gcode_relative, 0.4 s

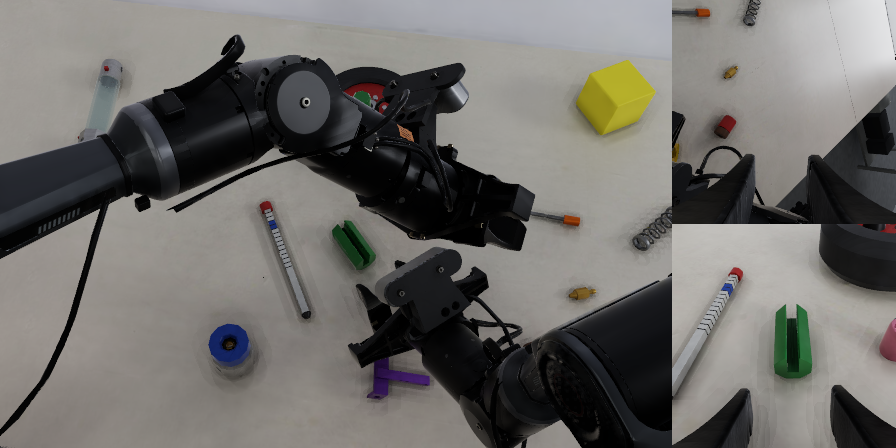R 322 -73 32, 66 56 -50, 65 -76 0, 45. L 291 -153 234, 7 -74 -66, -35 -64 68, 29. Camera 10 -61 722, 48 7 -87, 14 -99 0

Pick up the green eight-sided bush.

T1 G91 G1 X14.5 Y9.4 Z-9.0 A0.1 B0.0 C-0.1 S46.5
T2 G91 G1 X0.0 Y0.0 Z0.0 A0.0 B0.0 C0.0 S27.9
